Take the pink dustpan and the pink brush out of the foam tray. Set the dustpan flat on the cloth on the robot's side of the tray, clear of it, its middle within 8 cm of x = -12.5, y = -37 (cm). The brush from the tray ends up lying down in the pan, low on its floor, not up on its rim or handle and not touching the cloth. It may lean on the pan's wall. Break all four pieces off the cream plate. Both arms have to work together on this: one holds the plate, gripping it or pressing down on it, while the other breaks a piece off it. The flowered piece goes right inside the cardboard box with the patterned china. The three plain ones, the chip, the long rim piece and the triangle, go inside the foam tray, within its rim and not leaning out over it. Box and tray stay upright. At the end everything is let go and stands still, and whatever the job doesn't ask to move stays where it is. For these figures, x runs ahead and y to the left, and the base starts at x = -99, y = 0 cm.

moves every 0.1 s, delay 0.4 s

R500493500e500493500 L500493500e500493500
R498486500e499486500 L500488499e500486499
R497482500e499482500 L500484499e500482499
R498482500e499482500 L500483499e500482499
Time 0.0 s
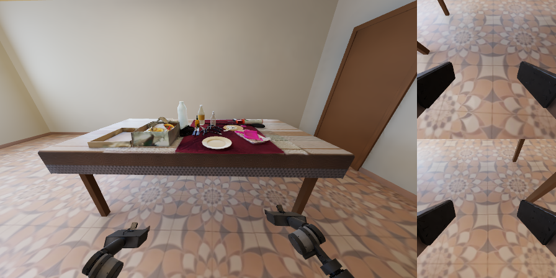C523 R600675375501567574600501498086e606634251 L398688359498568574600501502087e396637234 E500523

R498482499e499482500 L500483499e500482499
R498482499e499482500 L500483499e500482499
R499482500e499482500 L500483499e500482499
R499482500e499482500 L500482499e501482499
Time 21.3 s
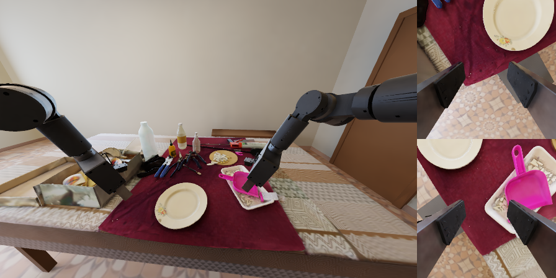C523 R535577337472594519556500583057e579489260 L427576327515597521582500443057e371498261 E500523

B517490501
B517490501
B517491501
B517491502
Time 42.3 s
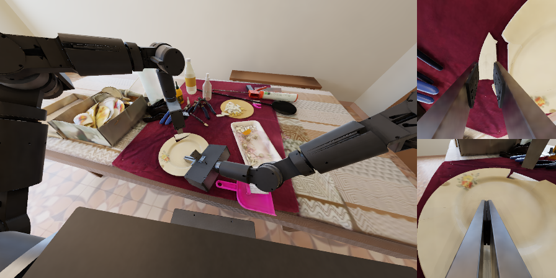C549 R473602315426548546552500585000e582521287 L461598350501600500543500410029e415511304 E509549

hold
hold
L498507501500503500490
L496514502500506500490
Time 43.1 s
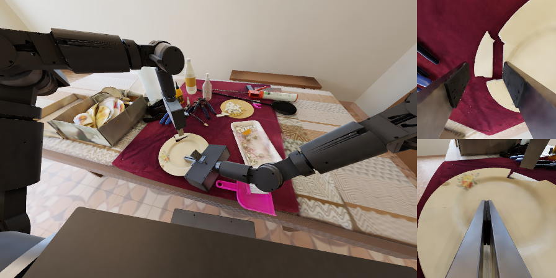C549 R473602315426548546552499585000e582521287 L461599350500600500545500410042e414510303 E509549

L500509500
L500506500
L500503500500499500476
L500500500500499500476
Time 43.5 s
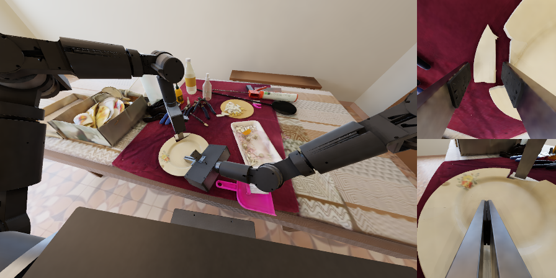C549 R473602315426548546552499585000e582521287 L461604350500600500543500410041e414511304 E509549

L500500500500500500484
L500500501500500500484
L500500501500500500484
hold
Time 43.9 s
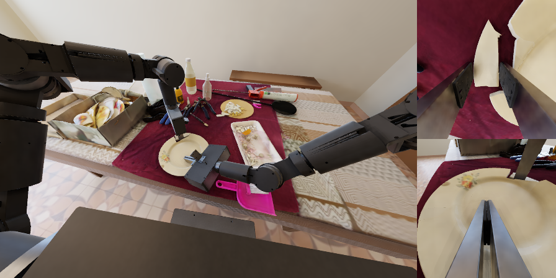C549 R473602315426548546552499585000e582521287 L461605350500600500544500410034e414512305 E509549

hold
hold
hold
L501499503
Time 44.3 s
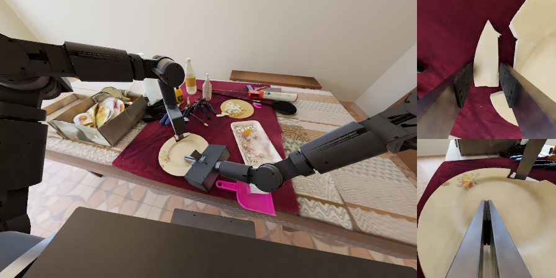C549 R473602315426548546552499585000e582521287 L461605350500600500544500410034e414512305 E509549

L502498505
L502481504
L503464503
R495483495499498500500 L519468498502501496490
R490465490499497500500 L534477494503503492490
R477468479501494500500 L548484491504504488490
R467480469501490500500e486492494 L557489488506504486490
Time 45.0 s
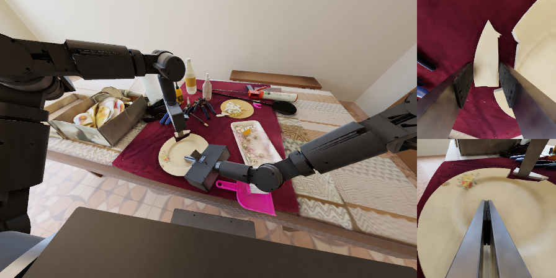C549 R473602315426548546552499585000e582519286 L461598352500600500545500411034e415512304 E509549

R479491479500493500500e493501500 L558491487506504486490
R496498495 L557492488505504487490
L557494487506504487490
L556495487506505486490e505502500
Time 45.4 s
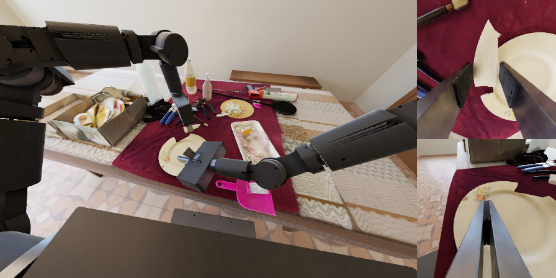C549 R465592305422550538543499590000e580514283 L480591349516598506540499408034e417508301 E509549

L559497486505506487490e512509503
L561500486503506489490
L561502485503506489490
L559503486503505489490
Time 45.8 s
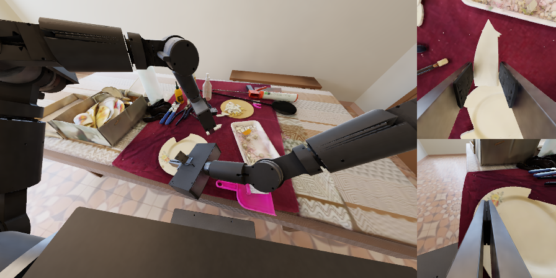C549 R463591304421550537542500591000e579514283 L502588344534593513535500406034e420507299 E509549

L557506485502506489490
Re502505503 L553507487502506490490
Re502505504 L535520491502504494490
L518533494501502498490
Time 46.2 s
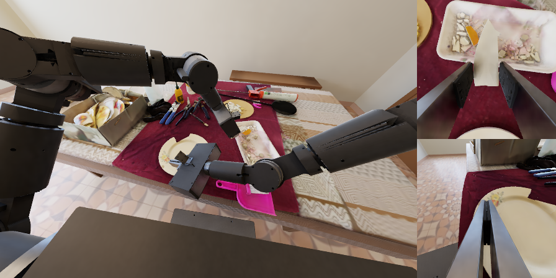C549 R463591304421550537542500591000e579514283 L531588338553584514526500403034e430514300 E509549

L507525498500500499494
L502514500e500511506
L500506500e498507505
L500500500
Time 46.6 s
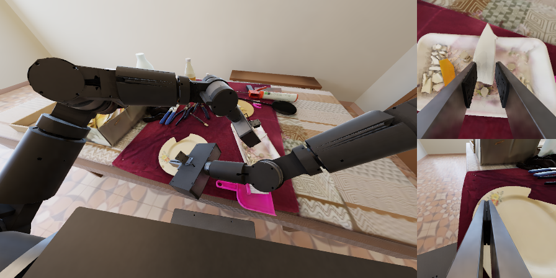C549 R463592304421550537542500591000e580515284 L547594334562578513520500402022e438520300 E509549

L500500500
hold
hold
hold
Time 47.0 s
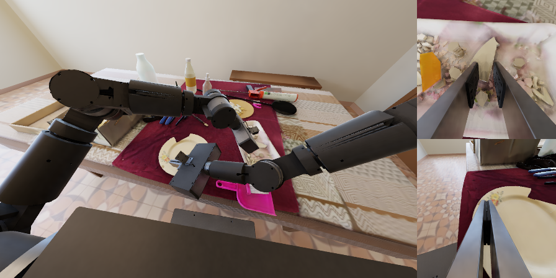C549 R463592304421550537542500591000e580515284 L548601334562578513520500402019e439524302 E509549

hold
L489478500
L478455500
L465463507499497505482
L454483512498494510482
L447492515497494512500
L443494516497494512500
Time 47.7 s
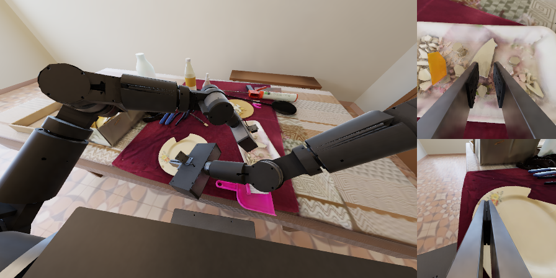C549 R463592304421550537542500591000e580515284 L544595334562578513520500402019e436521302 E509549

R515504514500505500500 L440499515497494512500
R531507527500510500500 L439502514497495513500
R527512524500509499500 L441505511496498516500
R516516515500505499500 L443507509495501518500
